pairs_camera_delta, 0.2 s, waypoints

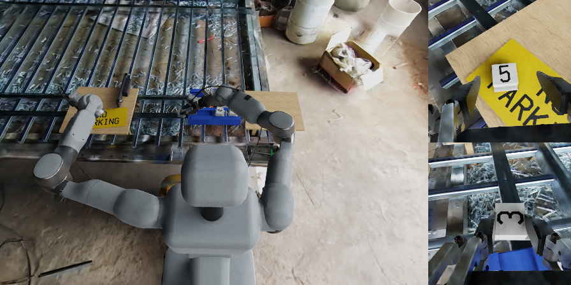R -179 -177 1332, -77 21 60, 17 -84 51, 38. L -710 -147 1271, -56 8 83, 55 -71 44, 70. Camera 1206, 3 -51 -86

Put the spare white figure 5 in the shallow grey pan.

R: position x=+0 y=+0 z=+0 grip=-38 | L: position x=-3 y=+1 z=+3 rotation rx=+0.1 ry=-0.6 rz=-0.1 grip=-12
